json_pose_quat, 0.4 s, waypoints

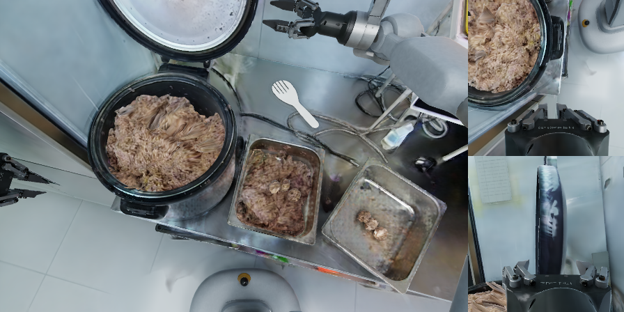R 731 -51 465, 31 95 1, 94 -31 -13, 81. L 337 419 397, 19 -9 -98, -96 18 -20, 16. Camera 180 52 876, 40 -1 -91, -4 -100 0
{"right": {"position": [0.731, -0.051, 0.465], "rotation": [0.453, -0.595, -0.374, -0.549], "gripper": 0.081}, "left": {"position": [0.337, 0.419, 0.397], "rotation": [0.046, -0.634, 0.766, -0.095], "gripper": 0.016}}

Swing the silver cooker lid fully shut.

{"right": {"position": [0.733, -0.038, 0.466], "rotation": [0.454, -0.593, -0.373, -0.550], "gripper": 0.072}}
